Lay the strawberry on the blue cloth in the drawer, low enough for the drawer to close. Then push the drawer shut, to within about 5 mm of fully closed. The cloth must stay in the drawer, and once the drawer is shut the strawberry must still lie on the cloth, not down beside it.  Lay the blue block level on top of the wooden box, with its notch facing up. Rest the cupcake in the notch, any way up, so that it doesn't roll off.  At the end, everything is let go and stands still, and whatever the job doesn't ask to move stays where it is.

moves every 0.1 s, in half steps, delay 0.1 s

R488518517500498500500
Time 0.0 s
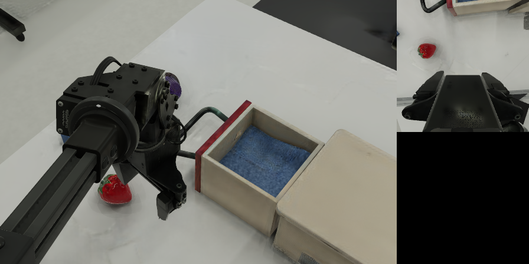C552 R486619319498600503427497568051

R473540535498496498500
R464550544498494498500
R460554548498494498500
R466548544498496498500
R466548542496494496500
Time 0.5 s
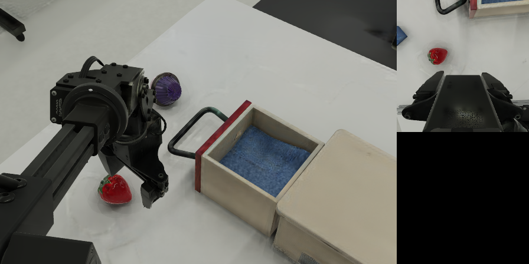C552 R480627328498600503426497567051

R468546541498494496500
R469542535
R482528520
R485524515498496498500
R486524519
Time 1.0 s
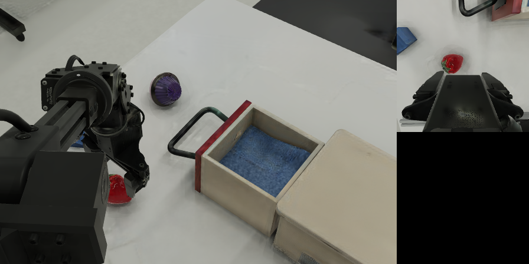C552 R474635335499600501424499564051

R484524520500496498500
R485522515
R489516511
R493518507
R493520507500498496500
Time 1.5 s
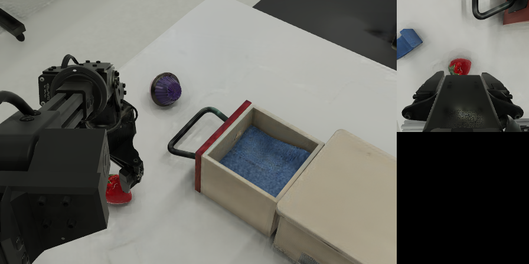C552 R472638339499600501422499563051

R493520507
R493520507
R492518505
R496512502
R496508502
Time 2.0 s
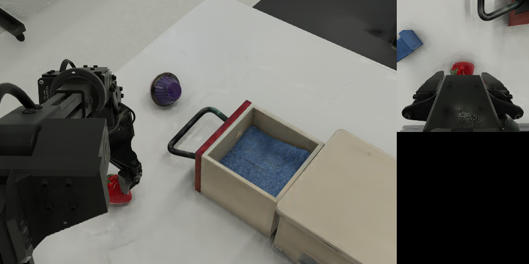C552 R471641340501600500422500562051

R496508500
R496508502
R496506502
R498504500
hold
hold
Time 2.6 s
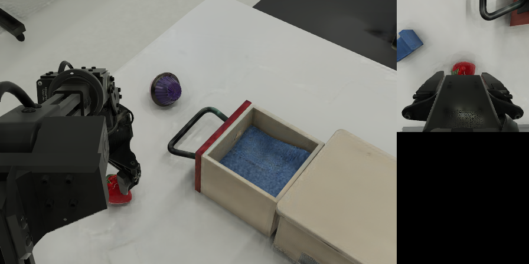C552 R471642340501600501422500562051

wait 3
R500516496
R501528494498500500500
R501530492
R499522490
R501518490
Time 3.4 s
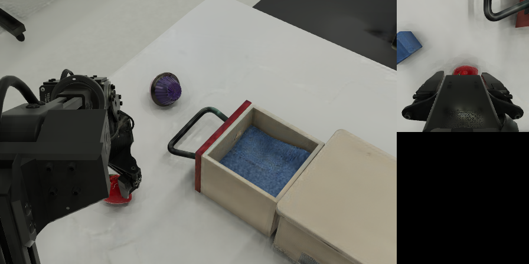C552 R471645341501600502422500562051

R501518492
R501520492494500501500
R501518492
R501518492
R504516496
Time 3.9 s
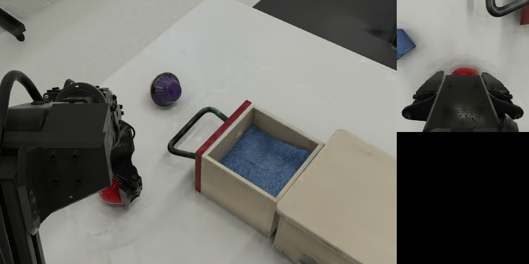C552 R471649340501600500422501562051

R503510492
R501504494
R501502494
R502502496
R502502496
R502502496
R502502496
hold
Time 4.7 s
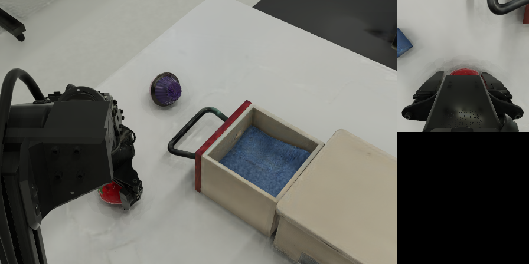C552 R471651340501600500422501562051

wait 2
R500500500500500500494
R500500500500500500494
R500500500500500500487
R500500500500500500487
R500500500500500500487
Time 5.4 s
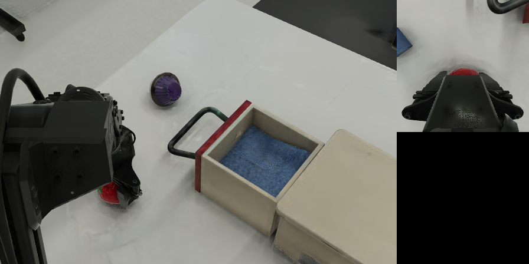C552 R471651340501600499422501562041

R500500500500500500487
R500500500500500500487
R500500500500500500494
R500500500500500500494
R502472500500500500494
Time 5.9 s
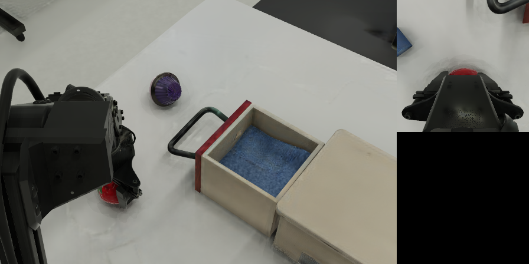C552 R471651340501600499422501562039

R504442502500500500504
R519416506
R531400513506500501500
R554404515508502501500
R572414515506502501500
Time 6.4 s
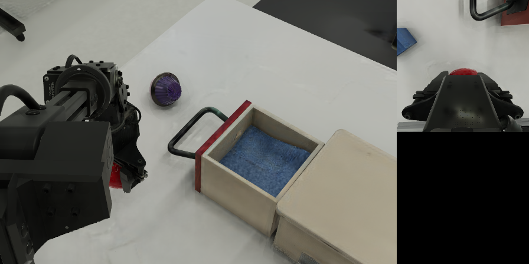C552 R475637339501600496421503561038

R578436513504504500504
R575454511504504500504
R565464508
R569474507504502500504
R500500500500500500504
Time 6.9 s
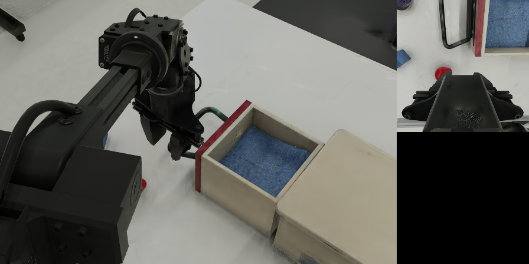C552 R492625341501600499421501561027

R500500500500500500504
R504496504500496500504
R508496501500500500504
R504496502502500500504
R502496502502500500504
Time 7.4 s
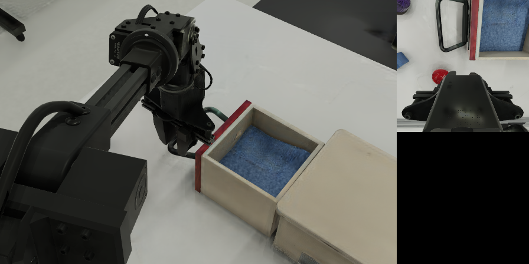C552 R493625341501600498421501561018

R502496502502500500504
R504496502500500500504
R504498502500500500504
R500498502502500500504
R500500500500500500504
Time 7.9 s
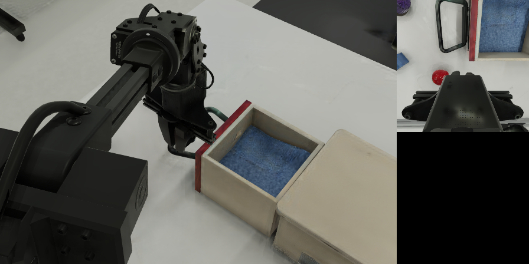C552 R494625341501600499421501561006

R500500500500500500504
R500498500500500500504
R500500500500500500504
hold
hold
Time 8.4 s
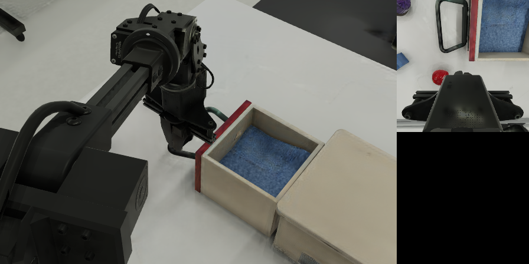C552 R494625341501600499421501561000

R488508499500514500540
R478516500500528500540
R472522501500532500539
R468526499500532500520
R470526497498532500508
R468526497498532500500
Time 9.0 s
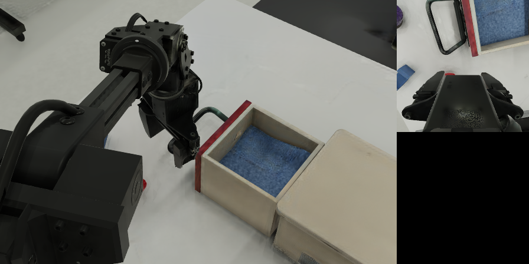C552 R490628341501600500439501579050

R468528499500532500500
R468528499500532498500
R468526497498532500500
R468526497498530500500
R470528497498530498500
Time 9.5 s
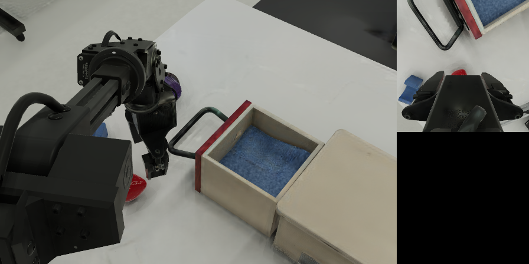C552 R483633341501600500467501594050

R470526497498530500500
R480518496498516500500
R482518496498514498500
R482518498500520498500
R480518498500518500500
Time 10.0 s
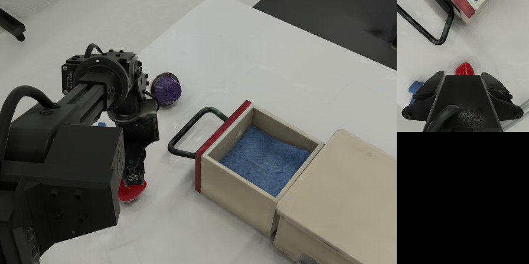C552 R477637341501600499489501599050

R486514497498510500500
R489514495498506500500
R492516497500508500500
R489520495498508500500
R489520495498508500500
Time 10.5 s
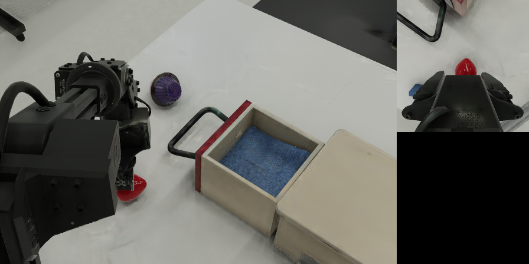C552 R475640341501600499498501600050

R492516497
R494508497
R496506498
R496506498
R496504496
R496504496
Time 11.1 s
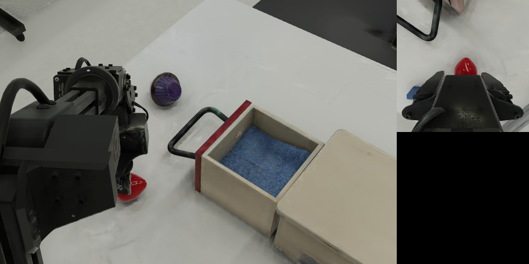C552 R474642341501600499501501600050

R498502498
hold
hold
R500516498
R500528496498502498500
R499530494
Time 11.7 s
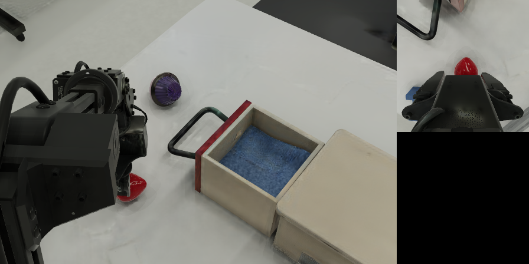C552 R474644341501600499502501600050

R500518498
R500514500
R502516498
R502516498
R502516498
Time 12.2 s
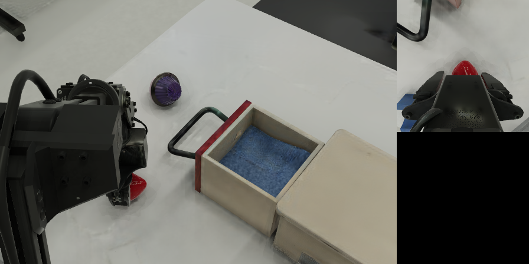C552 R474649340501600498502502600050

R500514500
R502512498
R502508498
hold
hold
